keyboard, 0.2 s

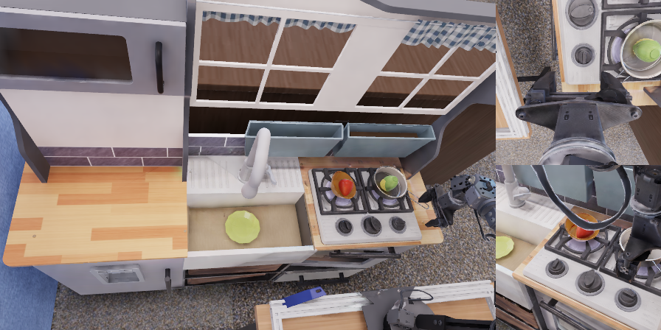R 565 684 297, 1 100 1, -5 -1 100, 55. Camera 814, 16 86 48, 98 -18 0

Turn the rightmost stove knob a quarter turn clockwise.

esc
